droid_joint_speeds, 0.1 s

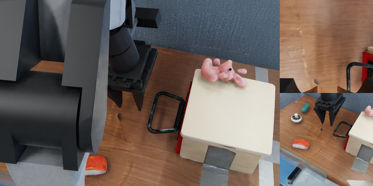R joints 7 114 83 -50 12 10, 361 13 46, 16 -19 -97, -9 -98 18, 40. Camera -11 -97 610, 58 14 -81, 23 -97 0

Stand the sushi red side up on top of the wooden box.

[0.12, -0.37, -0.42, -0.19, 0.01, 1.08, 0.38]
